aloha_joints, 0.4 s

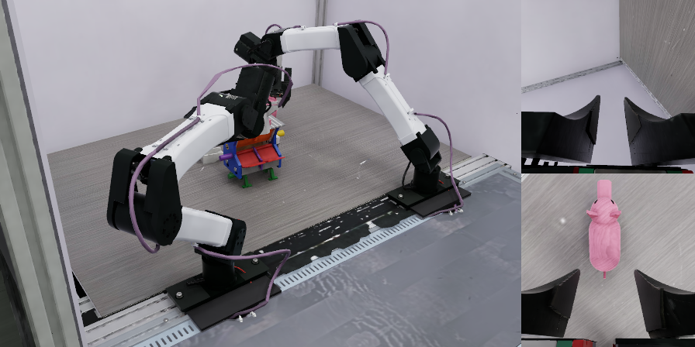R joints 20 134 121 -54 37 53, 523 -197 96, 51 -45 -74, -66 -75 1, 76. L joints -63 38 42 -43 -54 61, 210 234 254, 93 -6 -36, -36 9 -93, 35. Camera -726 720 745, 71 -50 -50, -58 -82 0
[-1.106, 0.658, 0.728, -0.745, -0.942, 1.066, 0.39, 0.356, 2.335, 2.112, -0.941, 0.648, 0.931, 0.85]

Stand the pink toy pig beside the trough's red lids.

[-1.106, 0.658, 0.728, -0.745, -0.942, 1.066, 0.39, 0.360, 2.324, 2.046, -0.804, 0.659, 0.890, 0.86]
